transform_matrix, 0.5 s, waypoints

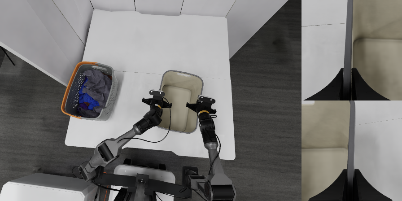R 442 -301 230, 69 -7 -72, -16 -99 -6, 5. L 453 -60 227, 68 -11 -73, -12 -99 3, 6. Camera 210 -37 1071, 25 2 -97, 8 -100 0
right matrix: 0.708 -0.161 0.688 0.442 -0.159 -0.985 -0.066 -0.301 0.688 -0.063 -0.723 0.230; gripper: 0.005
left matrix: 0.725 -0.125 0.678 0.453 -0.068 -0.992 -0.110 -0.060 0.686 0.034 -0.727 0.227; gripper: 0.006

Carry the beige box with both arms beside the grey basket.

right matrix: 0.721 -0.094 0.686 0.482 -0.102 -0.994 -0.029 -0.104 0.685 -0.049 -0.727 0.223; gripper: 0.000
left matrix: 0.726 -0.052 0.685 0.473 -0.009 -0.998 -0.066 0.138 0.687 0.042 -0.725 0.226; gripper: 0.000
